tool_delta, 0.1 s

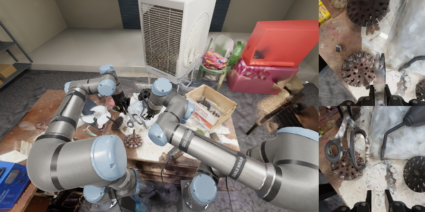R -59 646 473, -22 95 21, 74 2 67, 21. L -234 708 560, 16 97 -17, 61 4 79, 16. Camera 955, -1 76 65, 100 1 0

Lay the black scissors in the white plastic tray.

R500500500500500500499 L624499478508505493484
